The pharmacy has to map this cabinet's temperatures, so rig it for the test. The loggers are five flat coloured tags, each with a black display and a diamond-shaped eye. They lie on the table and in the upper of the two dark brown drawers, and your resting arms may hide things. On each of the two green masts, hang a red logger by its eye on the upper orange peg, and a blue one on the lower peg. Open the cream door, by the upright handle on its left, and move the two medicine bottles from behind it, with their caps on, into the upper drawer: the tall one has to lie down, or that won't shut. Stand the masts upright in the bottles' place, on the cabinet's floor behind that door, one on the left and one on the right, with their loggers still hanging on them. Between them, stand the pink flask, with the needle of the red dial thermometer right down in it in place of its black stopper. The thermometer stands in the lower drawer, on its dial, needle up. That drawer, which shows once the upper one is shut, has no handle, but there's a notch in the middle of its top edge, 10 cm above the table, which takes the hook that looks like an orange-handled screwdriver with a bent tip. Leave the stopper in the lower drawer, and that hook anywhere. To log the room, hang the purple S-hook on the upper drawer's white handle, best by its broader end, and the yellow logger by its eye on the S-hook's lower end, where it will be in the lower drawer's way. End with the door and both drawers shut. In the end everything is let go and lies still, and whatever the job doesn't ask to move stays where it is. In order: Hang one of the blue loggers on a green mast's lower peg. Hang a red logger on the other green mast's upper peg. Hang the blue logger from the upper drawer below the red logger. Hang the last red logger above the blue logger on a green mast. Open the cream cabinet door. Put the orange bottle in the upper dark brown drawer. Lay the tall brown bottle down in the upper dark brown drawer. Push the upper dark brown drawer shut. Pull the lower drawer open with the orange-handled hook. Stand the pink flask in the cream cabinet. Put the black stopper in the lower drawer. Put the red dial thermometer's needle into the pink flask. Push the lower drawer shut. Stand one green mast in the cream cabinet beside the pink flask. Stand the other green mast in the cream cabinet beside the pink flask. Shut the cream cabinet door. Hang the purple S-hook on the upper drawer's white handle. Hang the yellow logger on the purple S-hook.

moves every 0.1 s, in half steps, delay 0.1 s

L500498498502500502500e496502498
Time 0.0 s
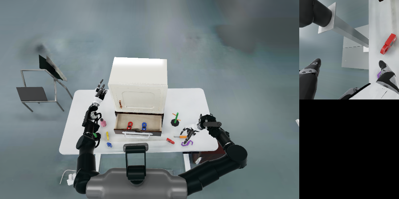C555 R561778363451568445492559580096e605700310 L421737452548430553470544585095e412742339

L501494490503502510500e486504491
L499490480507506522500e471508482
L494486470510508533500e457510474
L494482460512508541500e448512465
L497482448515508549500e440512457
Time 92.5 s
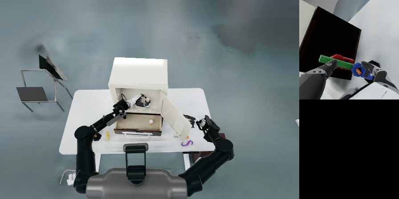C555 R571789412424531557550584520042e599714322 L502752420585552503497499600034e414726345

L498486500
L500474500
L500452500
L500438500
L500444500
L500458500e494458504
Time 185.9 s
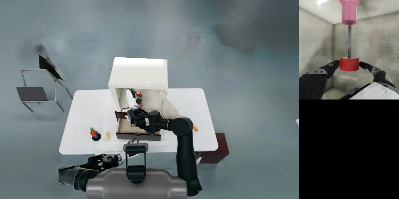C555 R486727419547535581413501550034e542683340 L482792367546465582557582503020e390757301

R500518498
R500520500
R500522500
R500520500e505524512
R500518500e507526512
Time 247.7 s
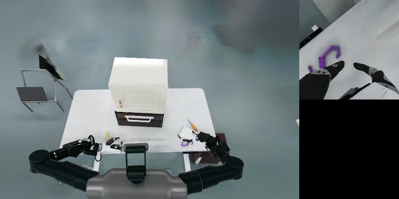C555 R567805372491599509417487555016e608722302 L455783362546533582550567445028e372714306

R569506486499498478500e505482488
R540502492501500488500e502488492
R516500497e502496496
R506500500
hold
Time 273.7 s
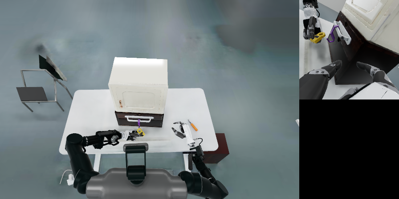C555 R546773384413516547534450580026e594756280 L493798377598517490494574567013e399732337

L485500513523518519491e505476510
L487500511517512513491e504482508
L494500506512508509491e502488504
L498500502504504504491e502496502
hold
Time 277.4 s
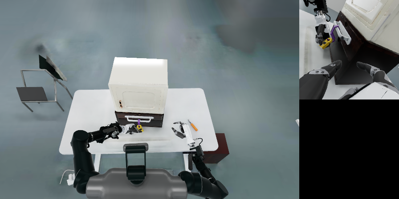C555 R546773384413516547534450580026e594756280 L490805388593532481495560580017e406732341

L500500500500500500529
L500500500500500500509
L500500500500500500505
hold
hold
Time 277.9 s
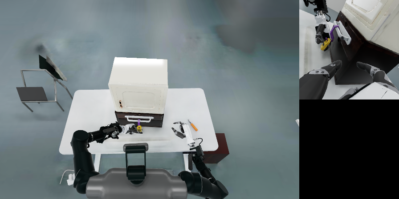C555 R546773384413516547534450580026e594756280 L490805388593532481495560580045e406732341

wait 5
L496500502500498500519
L494500502500496500519
L486500505500490500510
L477498509500486500500
L471496510500484500500
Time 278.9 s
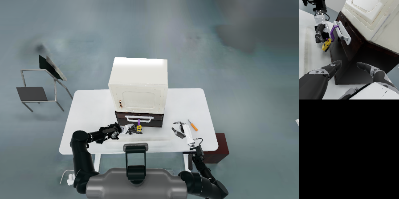C555 R546773384413516547534450580026e594756280 L489805388593532485492560579062e405731340

L465496510500484500500
L460494506500488500500
L456492502500490500500
L452484493500492500500
L451478485500494500500
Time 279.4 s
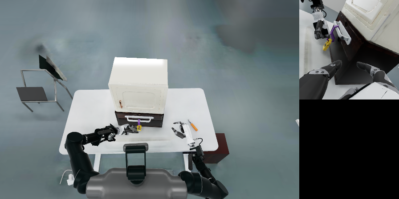C555 R546773384413516547534450580026e594756280 L480803389594532495484560578062e398730337

L447470475
L446464469
L444462467
L444460469
L450466471
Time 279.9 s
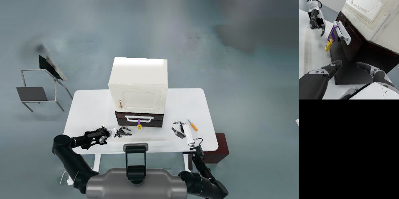C555 R546773384413516547534450580026e594756280 L468795381595532496482561577062e387722329

L455470475
L467478482
L476484491
L488490495
L494496500
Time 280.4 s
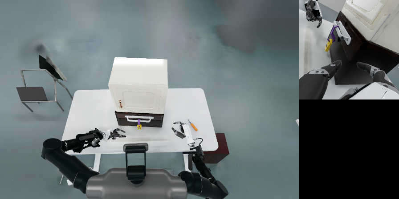C555 R546773384413516547534450580026e594756280 L460790375595532497482561577062e380716322

hold
L498498502
L498498502
L498498502
L498498502
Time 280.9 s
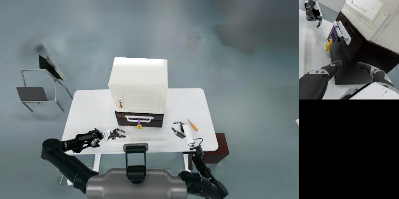C555 R546773384413516547534450580026e594756280 L460790375595532497482561577062e380716322

L498498502
hold
hold
hold
hold
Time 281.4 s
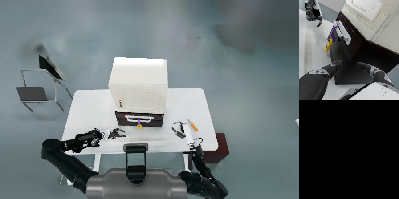C555 R546773384413516547534450580027e594756280 L460790375595532497482560578062e379716322

hold
hold
hold
hold
hold
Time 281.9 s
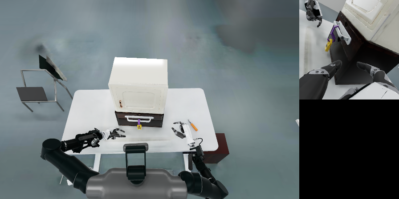C555 R546773384413516547534450580027e594756280 L460790375595532497482560578062e379716322

done
